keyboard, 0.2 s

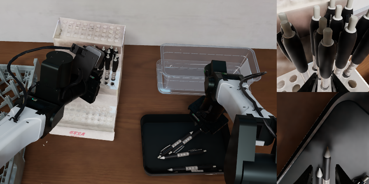R 265 840 427, 0 100 5, 63 4 -78, 24. L -45 678 490, 49 44 75, 84 -1 -55, 15. Camera 879, 8 84 54, 100 -9 0

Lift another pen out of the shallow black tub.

R> a1 f17 s5 k3 x1 L> a4 r3 s8 x1
